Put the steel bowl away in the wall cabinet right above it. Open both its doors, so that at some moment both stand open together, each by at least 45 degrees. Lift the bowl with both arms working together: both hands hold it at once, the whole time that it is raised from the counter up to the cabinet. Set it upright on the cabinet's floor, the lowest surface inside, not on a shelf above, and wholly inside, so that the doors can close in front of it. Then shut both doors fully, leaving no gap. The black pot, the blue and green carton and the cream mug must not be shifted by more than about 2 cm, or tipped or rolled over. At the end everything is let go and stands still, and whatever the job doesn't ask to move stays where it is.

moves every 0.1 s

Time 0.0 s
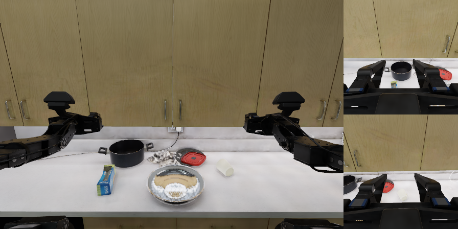C514 R574538398502494600600497498066 L424539401495493600600505505065

R492501508499498500500 L508501508499502500500
R484503516498495500500 L516502516498505500500
R473503524496492501492 L526502523497508498492
R468500528497491501492 L528497527498508498492
R469499527497491501500 L527495527498508498500
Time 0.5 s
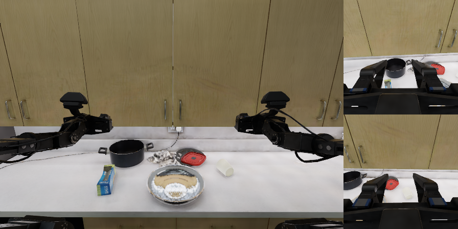C514 R567541405495499600600497505059 L432543407504499600600506496058

R469499528497491501494 L527495527498508498494
R468498529498491500495 L528494529498508499495
R467498529498490500500 L529494529498509499500
R466497529498490500494 L531494529499509499494
R466497529498490500494 L529494529499509500494
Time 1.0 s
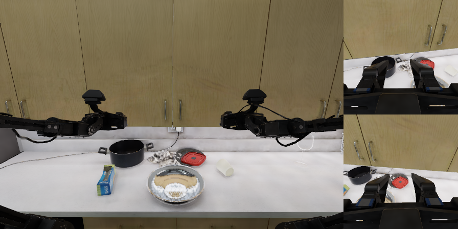C514 R554544419481507598598498519050 L446547421518507598598504482049

R465496529498490500500 L530494529499509500500
R465496528498490499494 L530493529498509500494
R465497528498490499495 L531494529498509500495
R466497528498490499500 L530492529499509500500
R465497528498490499494 L530493529499509501494
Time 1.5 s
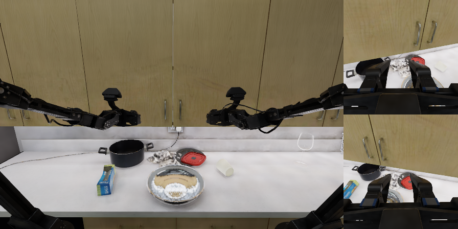C514 R541546432468514594595500532042 L460549433531514594595503468042

R465495528498490498494 L530492529499509501494
R465496527498489498500 L531492528499509501500
R465495527499489498494 L531492528499509501494
R465494527500490498494 L530490529499509502494
R467494525500490497500 L527489527500509502500
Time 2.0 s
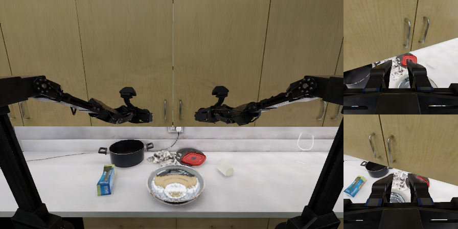C514 R528549445456520587589501545033 L473552445543521587589502455033

R475491516501493498500 L519487518501506502500
R480490514501494498495 L516487515502505501495
R480489512501494499495 L514485514502504500495
R481489511501495499500 L514485513502504500500
R482488509502495499500 L511485511502504500500
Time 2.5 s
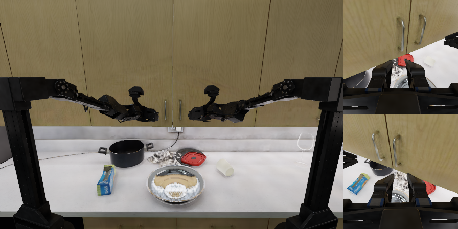C514 R521551451450525583586501552028 L480554451549525583586502449028

R484487507502496500500 L510484509503503500500
R487488506502497500500 L508483508503502500500
R488486504503497500500 L507482506503502499500
R488486504502497501500 L507482506503502499500
R488486504502497501500 L506481506503502499500
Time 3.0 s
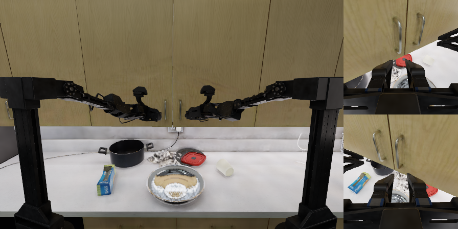C514 R518552455447527581584500554028 L483555454552527581584503445028

R488486503502497501500 L505482506503501498500
R491485501503498501500 L504481504503501498500
R492484500503498501500 L502481501503500498500
R494484499503498501500 L501480500503500498500
R494483498504499501500 L501480500504500498500
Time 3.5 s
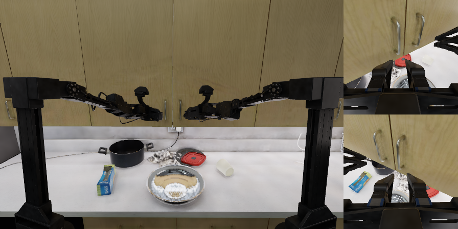C514 R516552456446527580583500556028 L485556455553528580583503444028

R495483498504499502500 L500480501504500498500
R495484498503499502500 L500480500504500498500
R496486498 L500482500503500498500
R497488498 L499486499
R499490498 L499489499
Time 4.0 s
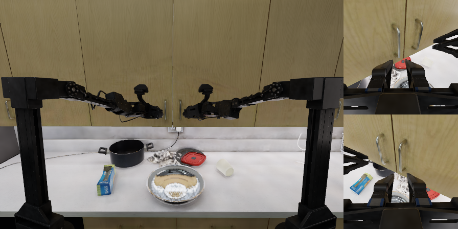C514 R515550456445525580582500557028 L485552455553525581583503444028

R499493498 L499493499
R501497500 L499496500
hold
hold
hold
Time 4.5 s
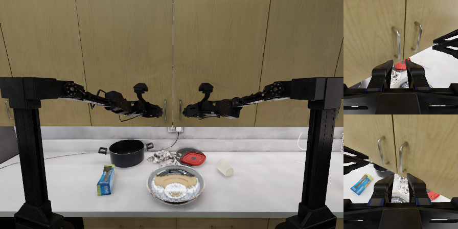C514 R515548455445524580582500557028 L485551455554525581583503444028

hold
R496500508 L504501507
R491502514 L509503515
R486506522 L513507523499499501495
R482511526 L517512527499500501495
R482511524499500498495 L518512525
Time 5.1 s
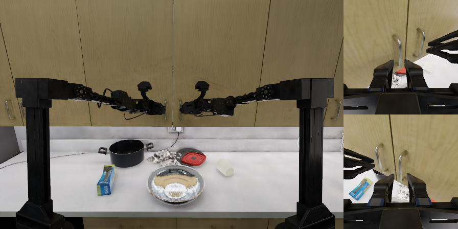C514 R511546463445523580583500556027 L489549463553523581583503445024

R485511521499500498495 L515512522
R491509514499500498490 L511511515498500501495
R494509509499500498490 L507510509498500502495
R496508506499500498490 L505509505499500502490
R497508504499500499492 L504509504499500501490
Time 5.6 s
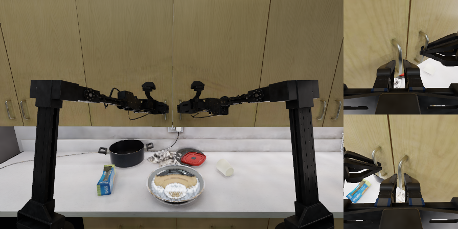C514 R507547467445523580583500556011 L492550467553523581583503445014

R498508502499500499494 L504509502499500501492
R498509501499500499495 L502509502499500501494
R501508495499500499495 L501508494499501501495
R502508487499499499495 L500509487499501501495
R504508473499498499495 L497509474498502501495
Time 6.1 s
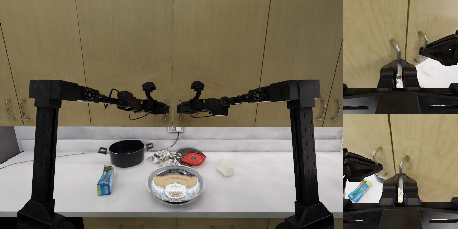C514 R507547465444523580582500557006 L492550465554523581583503444007

R505509464498497498505 L496509464498503501495
R507509459498497499500 L493508459498503502505
R508509457498497498500 L491509457497503502500
R510509458498497499500 L490509458498503502500
R512509458497497499500 L488509458498503502500
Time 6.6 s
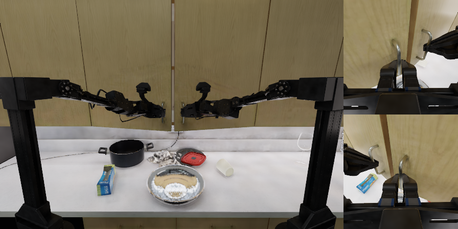C514 R510547448441524577579500561006 L489550448558524578580503440008

R513509458498497498500 L487508458498503501500
R515509458498497498500 L486509458498503501500
R511509471498498498500 L489508471
R512509471498498498500 L487509472
R515509467498498498500 L484508468498501502500
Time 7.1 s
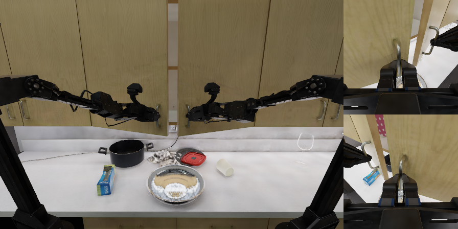C514 R515547433439525575577499563006 L484550433560525576578503437007

R518509462498498499500 L481508463498502502500
R514510473 L485508473498501502500
R515509473497499499500 L483508474
R519509470497500499500 L480508471
R523509465497500498500 L476508466498500502500
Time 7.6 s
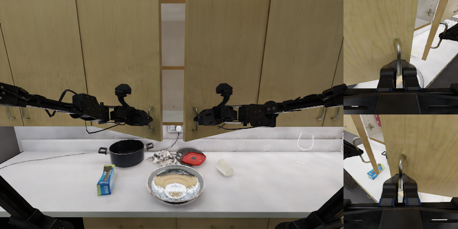C514 R523547419438526574577499564006 L477550419561526575577503436008

R516510475498500498500 L482508476498500502500
R517510477498500498500 L480508478498500502500
R521510474497500498500 L476508475497499502500
R526510469496500498500 L472508470497499502500
R519510477497500498500 L479508479498499502500
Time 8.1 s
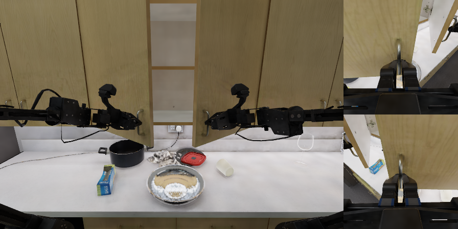C514 R532547407439528574577499564006 L468549407561528574576503435007

R520511478497500498500 L477509481498498502500
R523511477496500499500 L474508478497498501500
R528511473496500499500 L468508475496498501500
R520512480496500499500 L476509483497498501500
R521512482495501499500 L475509484497498501500
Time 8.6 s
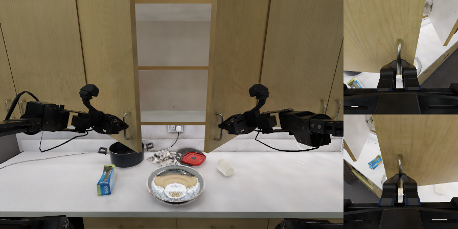C514 R542547397441529575578497563005 L457549397560529574577505436008

R525511480495501499500 L471509483496497500500
R530512476494500499500 L465508479495497500500
R521512482495500500500 L473508486496497499500
R523512485495500501500 L472508488496497499500
R527512483495500501500 L468508486496497498500
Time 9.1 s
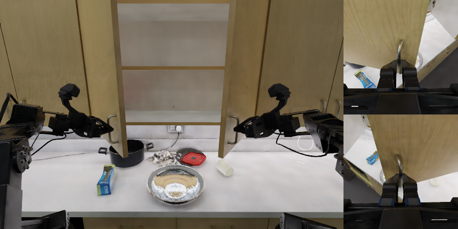C514 R553547389444532576580497560006 L447549390558532575578506438008

R533512480495500501500 L462508483496497498500
R523512485495499501500 L470508489496497498500
R525512487495499502500 L470508491496498498500
R529512486495499502500 L465508490497498498500
R536512483495501502500 L457507487497496497500
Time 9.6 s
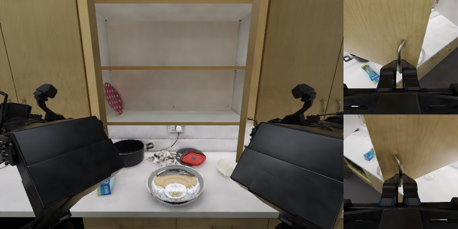C514 R567547382447534577581496558006 L433549382555534576579507440008

R527511488495501503500 L466507491497496496500
R529511490495501503500 L464507492497495496500
R534510489495502503500 L460507492497495497500
R542510487495504503500 L452507491497493497500
R534510491496504503500 L461507494498493496500
